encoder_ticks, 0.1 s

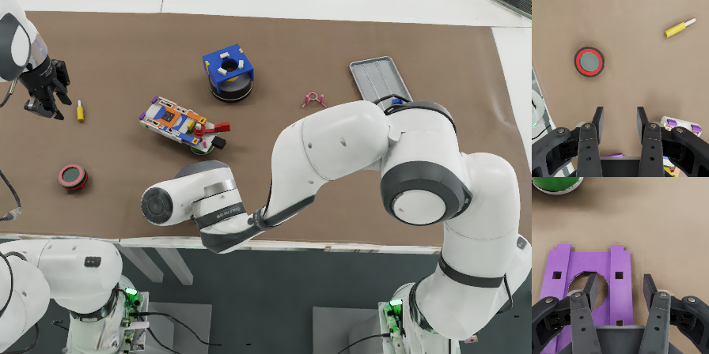R joints 41 29 36 -109 -55 117 122, 261 149 27, 47 -16 -87, -24 -97 5, 52. L joints -1 -34 7 -140 4 107 -72, 366 478 245, -1 0 -100, 98 -18 -1, 39. Camera -181 9 1031, 44 0 -90, 3 -100 2
2516,2380,2457,807,1427,3375,3431,52,2037,1662,2126,450,2091,3262,1226,39

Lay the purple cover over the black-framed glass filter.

2509,2372,2458,794,1426,3395,3434,49,2037,1662,2126,450,2091,3262,1226,39
